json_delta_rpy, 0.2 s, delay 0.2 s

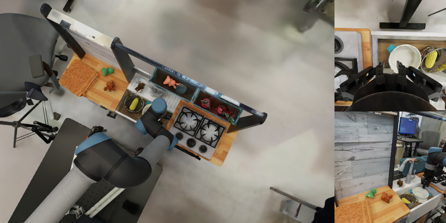R 698 -15 170, -8 -2 -100, -5 100 -2, 39. Camera 595 -127 1615, 10 6 -99, 48 -88 0

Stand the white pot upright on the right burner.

{"arm": {"position": {"x": -0.1, "y": -0.4, "z": 0.0}}}
